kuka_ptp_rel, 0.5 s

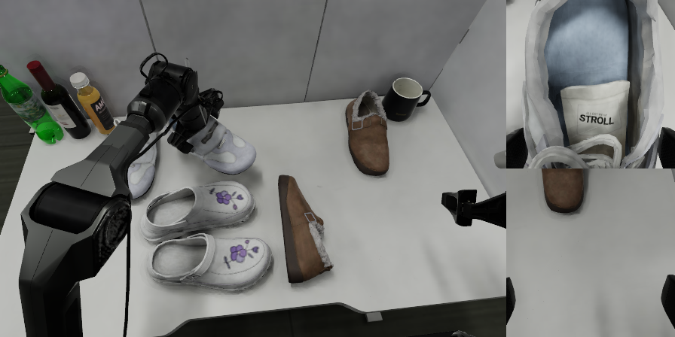R joints -20 51 -41 13 49 -24, 229 -356 243, 63 -3 -78, -7 -100 -1, 101. L joints -22 127 -116 3 64 -73, 494 121 149, 30 -8 -95, 73 -62 28, 91. Camera 26 43 712, 53 -5 -84, -9 -100 0

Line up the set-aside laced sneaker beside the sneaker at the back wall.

R: GRIP(100.7)
L: PTP_REL {A1 5.21, A2 0.01, A3 -0.02, A4 -4.84, A5 -1.30, A6 27.13}
L: GRIP(49.6)
